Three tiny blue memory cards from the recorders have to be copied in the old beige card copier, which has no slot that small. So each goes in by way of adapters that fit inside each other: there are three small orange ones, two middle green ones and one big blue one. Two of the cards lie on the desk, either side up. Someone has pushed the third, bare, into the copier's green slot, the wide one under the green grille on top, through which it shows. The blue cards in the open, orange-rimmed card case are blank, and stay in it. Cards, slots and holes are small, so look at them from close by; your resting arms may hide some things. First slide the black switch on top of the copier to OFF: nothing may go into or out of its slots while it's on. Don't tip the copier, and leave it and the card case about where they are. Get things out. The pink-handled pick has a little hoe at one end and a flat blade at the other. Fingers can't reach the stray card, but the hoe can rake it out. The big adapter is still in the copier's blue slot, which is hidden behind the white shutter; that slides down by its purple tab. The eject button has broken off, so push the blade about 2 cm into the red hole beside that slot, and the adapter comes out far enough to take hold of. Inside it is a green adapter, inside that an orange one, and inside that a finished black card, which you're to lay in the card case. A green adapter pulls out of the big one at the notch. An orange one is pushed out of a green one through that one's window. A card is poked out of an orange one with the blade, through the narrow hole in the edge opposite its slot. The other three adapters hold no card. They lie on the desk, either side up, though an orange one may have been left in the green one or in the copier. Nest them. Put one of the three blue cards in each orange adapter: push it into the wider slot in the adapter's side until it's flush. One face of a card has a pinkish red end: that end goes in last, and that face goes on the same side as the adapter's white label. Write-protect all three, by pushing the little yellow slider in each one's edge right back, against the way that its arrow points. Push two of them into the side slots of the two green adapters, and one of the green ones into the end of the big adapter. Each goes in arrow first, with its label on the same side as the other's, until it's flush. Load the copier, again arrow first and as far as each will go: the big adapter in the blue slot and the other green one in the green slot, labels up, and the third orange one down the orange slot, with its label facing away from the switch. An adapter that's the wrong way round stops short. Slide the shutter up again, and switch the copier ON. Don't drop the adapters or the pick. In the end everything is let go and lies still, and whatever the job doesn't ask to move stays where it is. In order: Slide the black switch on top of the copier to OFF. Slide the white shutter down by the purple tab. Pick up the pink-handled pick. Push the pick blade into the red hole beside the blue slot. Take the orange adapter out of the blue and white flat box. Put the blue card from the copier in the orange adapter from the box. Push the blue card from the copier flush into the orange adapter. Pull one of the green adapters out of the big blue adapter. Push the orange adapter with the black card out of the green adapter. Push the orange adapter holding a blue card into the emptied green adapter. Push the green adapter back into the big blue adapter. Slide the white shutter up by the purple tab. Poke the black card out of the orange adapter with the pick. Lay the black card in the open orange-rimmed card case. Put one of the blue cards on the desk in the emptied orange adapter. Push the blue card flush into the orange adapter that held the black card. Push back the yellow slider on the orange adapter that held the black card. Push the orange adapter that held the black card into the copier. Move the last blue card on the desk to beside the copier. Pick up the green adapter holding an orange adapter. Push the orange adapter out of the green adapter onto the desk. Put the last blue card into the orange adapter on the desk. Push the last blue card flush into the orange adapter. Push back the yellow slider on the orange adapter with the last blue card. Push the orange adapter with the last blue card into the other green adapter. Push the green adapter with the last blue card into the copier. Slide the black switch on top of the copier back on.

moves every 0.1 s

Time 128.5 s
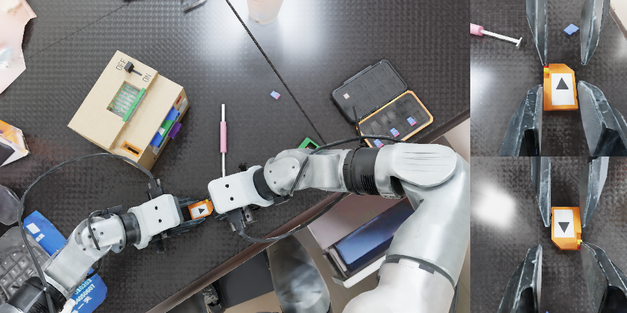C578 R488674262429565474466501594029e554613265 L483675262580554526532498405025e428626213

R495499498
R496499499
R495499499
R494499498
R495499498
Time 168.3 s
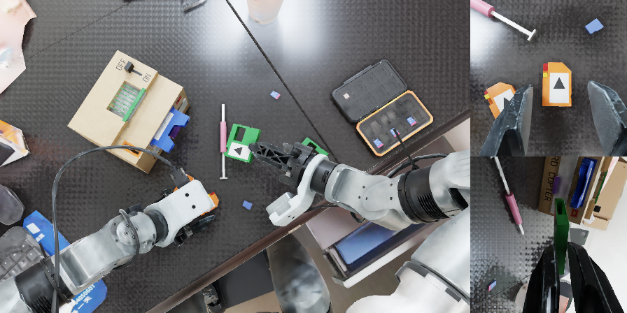C578 R504655285420539545457410503008e563597262 L485675264555577532551499414041e428619222

L500507503
L500510502
L500512499
L500510497
L500506497
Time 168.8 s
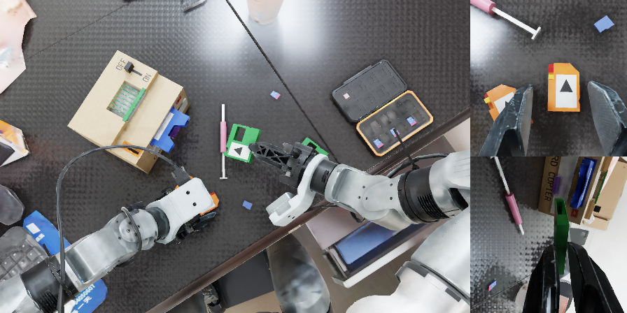C578 R504655285420539545457410503008e563597262 L485677265555577533551500414041e429620223

L500503497
L501503497
L500503497499501500460
L500503497499501500460
L500503497499501501473
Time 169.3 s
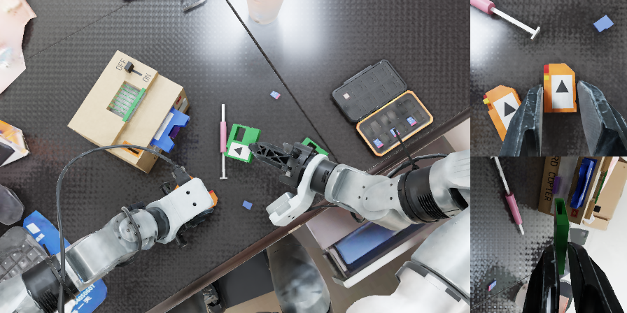C578 R504655285420539545457410503008e563597262 L485677265555577532551500414025e429620223

L500503497499500501476
L500503497499500501476
L500502497499500500476
L500499497
L500497497
L500497497
L501497498
L501498498
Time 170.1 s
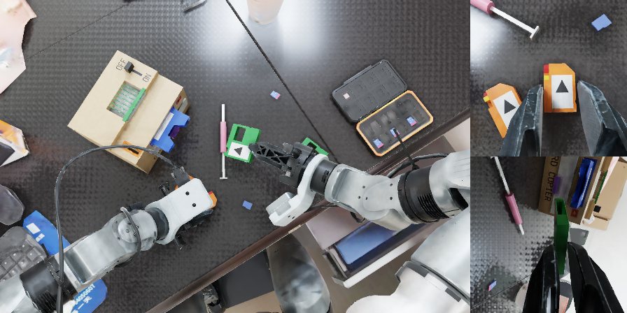C578 R504655285420539545457410503008e563597262 L485677265555577532551500414025e429620223

L501499499
hold
hold
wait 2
L501493499
L501488499
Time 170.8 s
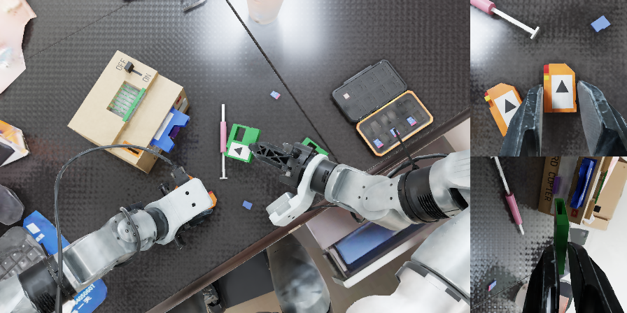C578 R504655285420539545457410503008e563597262 L485676265555577532551500414025e429620222

L501484496500494500490
L502485493499487500490
L502494490499482500490
L503504489498482499490
L501511492499488500490
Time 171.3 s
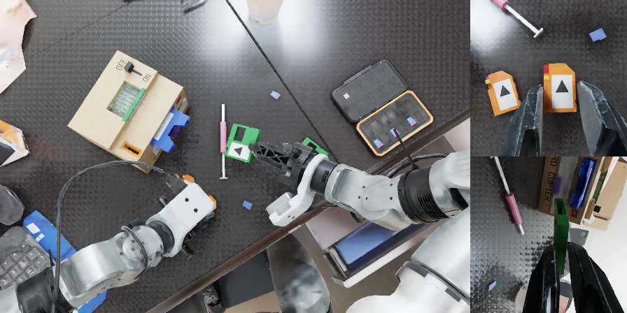C578 R504655285420539545457410503008e563597262 L485673262547577542567499426025e428620220

L502511496500495500490
L501508499
L499506499
L499505498
L500504497
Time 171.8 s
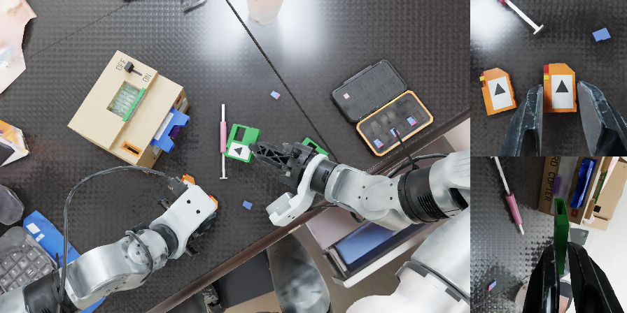C578 R504655285420539545457410503008e563597262 L486674262546577544569500428025e428622220

L499504497
L499503497
L499503497
L499503497
L500503497
L500503497
L500503497
L500503497
L500503497
L500503497
L500503497
L500503497
L500502498
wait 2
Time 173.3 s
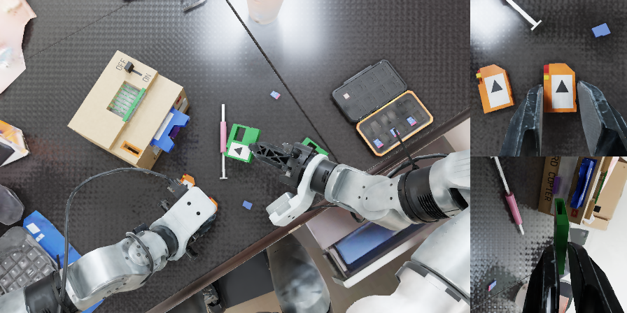C578 R504655285420539545457410503008e563597262 L485675262546578543569500428025e428622219

hold
L500502500
L500505500
L500506500
L500506501
L500504501
